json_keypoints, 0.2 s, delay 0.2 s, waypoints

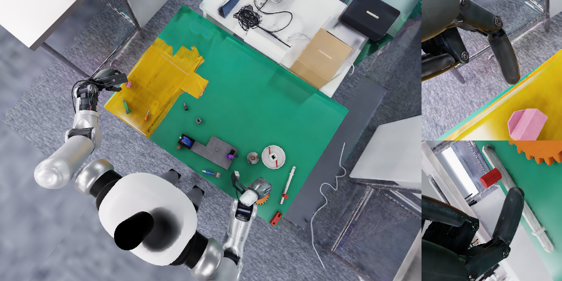R 357 -319 77, -1 -41 -91, 98 -20 8, 42, tips 82 126 66, 56 137 145, 33 96 74, 11 104 76, -12 113 68. L 371 594 81, 22 -31 -92, -90 -42 -8, 54, tips 54 -120 102, 2 -148 153, -10 -96 73, -31 -98 75, -50 -97 68. Camera 291 -68 1117, 11 7 -99, 59 -80 1
{"right": {"points": [358.4, -270.3, 187.2, 327.3, -312.8, 75.0, 387.7, -325.2, 80.0], "thumb": [82.2, 126.4, 66.1], "index": [55.8, 136.7, 145.3], "middle": [32.8, 95.6, 73.8], "ring": [10.8, 104.2, 76.1], "little": [-11.5, 113.4, 67.5]}, "left": {"points": [344.4, 631.1, 192.0, 337.6, 578.2, 78.3, 404.8, 609.4, 84.0], "thumb": [54.1, -119.6, 102.4], "index": [1.7, -148.3, 152.7], "middle": [-10.2, -96.0, 73.3], "ring": [-30.9, -97.5, 74.8], "little": [-50.0, -97.1, 68.3]}}

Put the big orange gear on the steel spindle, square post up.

{"right": {"points": [344.4, -312.0, 175.1, 304.4, -351.4, 63.8, 368.3, -372.8, 68.9], "thumb": [81.8, 126.6, 65.9], "index": [55.7, 136.1, 145.1]}, "left": {"points": [344.1, 631.9, 191.9, 336.0, 578.1, 78.1, 406.2, 610.7, 84.1], "thumb": [53.4, -120.5, 101.2], "index": [1.8, -148.0, 152.6]}}
